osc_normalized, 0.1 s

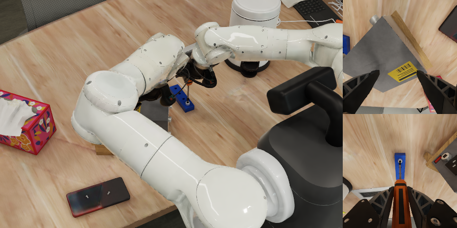R 583 -147 140, 47 -7 -88, 12 99 -1, 24. L 534 65 179, 36 13 -92, -28 96 2, 75. Camera -272 488 1072, 58 -38 -72, -55 -84 1

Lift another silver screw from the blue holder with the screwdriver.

[-0.001, 0.002, -0.009, 0.000, 0.000, 0.000, 1.00, 0.000, 0.000, 0.000, 0.000, 0.000, 0.000, -0.83]
